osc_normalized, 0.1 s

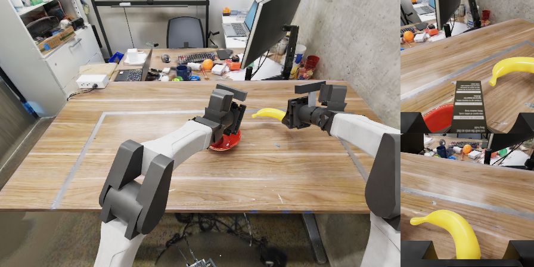R 581 -282 105, 82 27 -50, 29 -96 -3, 28. L 565 -71 114, 78 -46 -43, -51 -86 -2, 37. Camera 25 36 634, 69 1 -73, 0 -100 -2

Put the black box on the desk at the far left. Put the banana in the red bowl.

[-0.013, 0.064, 0.008, -0.005, 0.023, -0.018, 1.00, 0.014, 0.088, 0.058, -0.007, -0.022, 0.034, 1.00]
